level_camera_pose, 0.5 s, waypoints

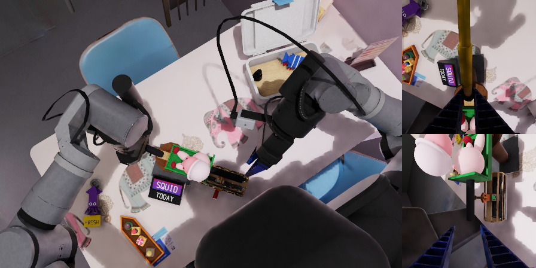R 119 761 99, -51 72 -47, 22 64 74, 45. L -151 800 158, 0 100 0, 31 0 95, 18. Camera 1014, 0 97 24, 100 0 0
R530690275449572453522564574045 L462700289500600500531500595018

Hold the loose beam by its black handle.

R530691276449573454524564573045 L462700289500600500532500595005
